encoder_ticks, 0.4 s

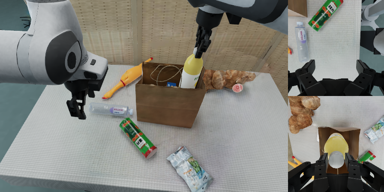R joints 0 0 13 -100 -1 102 60, 554 -123 411, 2 -1 -100, -100 2 -2, 35. L joints 4 -41 -4 -151 -3 108 49, 324 244 320, -4 -1 -100, -100 3 4, 85. Camera 7 40 789, 63 3 -78, 9 -100 3
2048,2051,2200,908,2035,3203,2731,35,2098,1585,1999,334,2009,3272,2601,85

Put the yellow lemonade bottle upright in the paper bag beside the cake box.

2046,2051,2198,797,2048,3312,2718,0,2098,1585,1999,334,2009,3272,2601,85
